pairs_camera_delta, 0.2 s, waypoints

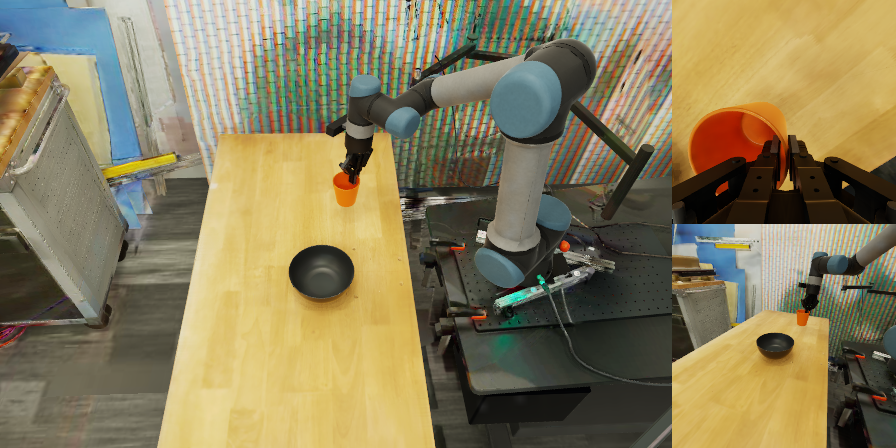R 52 -134 1441, -7 72 69, 63 -50 59, 7. Camera 1140, 0 -65 -76

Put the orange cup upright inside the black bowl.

position x=-10 y=+5 z=-48 rotation rx=+0.3 ry=-0.3 rz=+0.1 grip=-6
